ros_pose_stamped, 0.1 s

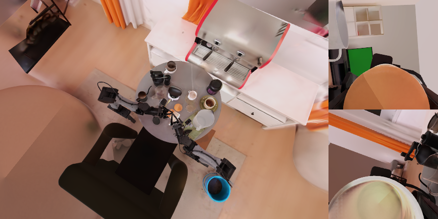R 138 -73 286, 68 73 6, 30 -20 -93, 72. L 140 -47 284, 34 -92 18, -6 17 98, 60. Camera -78 -115 1263, 22 13 -97, 51 -86 0
right_pose: {position: {x: 0.1377, y: -0.0732, z: 0.2859}, orientation: {x: -0.672, y: 0.130, z: -0.386, w: 0.619}}
right_gripper: {position: 0.0720}
left_pose: {position: {x: 0.1400, y: -0.0472, z: 0.2841}, orientation: {x: 0.630, y: 0.113, z: 0.134, w: 0.756}}
left_gripper: {position: 0.0600}

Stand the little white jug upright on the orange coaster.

right_pose: {position: {x: 0.1374, y: -0.0748, z: 0.2887}, orientation: {x: -0.666, y: 0.133, z: -0.386, w: 0.624}}
right_gripper: {position: 0.0615}
left_pose: {position: {x: 0.1402, y: -0.0471, z: 0.2841}, orientation: {x: 0.630, y: 0.114, z: 0.135, w: 0.756}}
left_gripper: {position: 0.0544}
